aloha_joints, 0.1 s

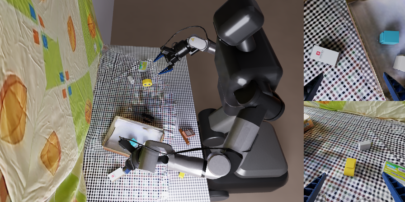R joints 19 -9 -27 -123 124 -59 44, 340 -324 140, 78 20 -59, 27 -96 2, 101. L joints -41 54 -32 -75 -106 -60 -63, 498 279 120, 36 -29 -89, -65 -76 -2, 101. Camera 413 694 1259, -2 -56 -83, -100 3 0
[-0.712, 0.938, -0.560, -1.305, -1.856, -1.052, -1.095, 1.00, 0.339, -0.154, -0.472, -2.150, 2.171, -1.021, 0.762, 1.00]

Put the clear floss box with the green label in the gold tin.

[-0.713, 0.937, -0.560, -1.305, -1.857, -1.053, -1.095, 1.00, 0.319, -0.189, -0.444, -2.134, 2.185, -1.018, 0.825, 1.00]
